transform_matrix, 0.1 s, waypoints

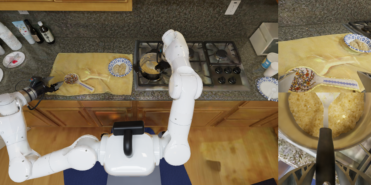R 526 -224 174, 7 5 -100, 48 -88 -1, 25. L 463 452 212, 77 -48 -41, -48 -87 13, 85. Camera -133 -28 1075, 48 -3 -87, -5 -100 1
right matrix: 0.874 0.479 0.074 0.526 0.477 -0.878 0.051 -0.224 0.090 -0.010 -0.996 0.174; gripper: 0.025
left matrix: 0.419 -0.476 0.773 0.463 -0.096 -0.870 -0.484 0.452 0.903 0.129 -0.410 0.212; gripper: 0.085

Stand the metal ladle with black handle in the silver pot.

right matrix: 0.876 0.478 0.057 0.527 0.477 -0.878 0.039 -0.223 0.069 -0.007 -0.998 0.169; gripper: 0.052
left matrix: 0.417 -0.467 0.780 0.463 -0.088 -0.875 -0.476 0.451 0.905 0.130 -0.406 0.212
